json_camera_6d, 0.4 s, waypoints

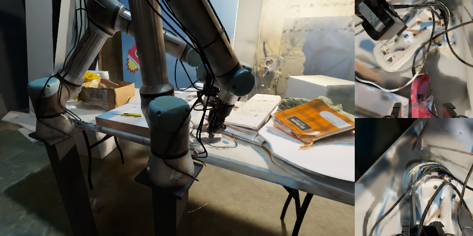R 148 66 841, -27 80 53, -17 -59 79, 30. L 164 -41 950, 0 97 25, -90 -11 43, 52. Camera 437, 0 -92 -39
{"right": {"position": [0.148, 0.066, 0.841], "rotation": [-0.946, -0.125, -0.300, -0.173, -0.587, 0.791], "gripper": 0.030}, "left": {"position": [0.164, -0.041, 0.950], "rotation": [-0.442, 0.219, -0.870, -0.897, -0.112, 0.428], "gripper": 0.052}}

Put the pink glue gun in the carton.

{"right": {"position": [0.169, 0.000, 0.796], "rotation": [-0.870, -0.248, -0.425, -0.152, -0.686, 0.711], "gripper": 0.000}, "left": {"position": [0.164, -0.040, 0.950], "rotation": [-0.442, 0.218, -0.870, -0.897, -0.111, 0.428], "gripper": 0.052}}
